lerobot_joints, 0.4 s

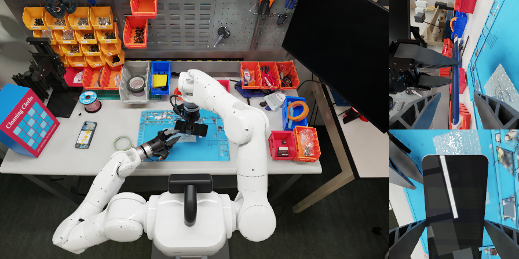R joints 42 -94 -56 -65 83 43 70, 457 -13 111, -8 2 -100, 97 -21 -8, 75. L joints -77 38 95 -122 33 -25 -13, 426 59 106, 57 -81 -12, -17 3 -98, 41. Camera -166 -3 1087, 53 -2 -85, -1 -100 1
{"right_j1.pos": 41.9, "right_j2.pos": -93.6, "right_j3.pos": -56.2, "right_j4.pos": -64.7, "right_j5.pos": 82.6, "right_j6.pos": 42.8, "right_j7.pos": 70.2, "right_grip.pos": 94, "left_j1.pos": -77.3, "left_j2.pos": 37.6, "left_j3.pos": 94.9, "left_j4.pos": -122.0, "left_j5.pos": 33.0, "left_j6.pos": -25.4, "left_j7.pos": -13.1, "left_grip.pos": 52}

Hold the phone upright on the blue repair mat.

{"right_j1.pos": 42.3, "right_j2.pos": -93.8, "right_j3.pos": -56.6, "right_j4.pos": -65.0, "right_j5.pos": 83.4, "right_j6.pos": 42.5, "right_j7.pos": 69.9, "right_grip.pos": 42, "left_j1.pos": -83.8, "left_j2.pos": 41.4, "left_j3.pos": 100.6, "left_j4.pos": -118.4, "left_j5.pos": 36.9, "left_j6.pos": -27.1, "left_j7.pos": -11.9, "left_grip.pos": 53}
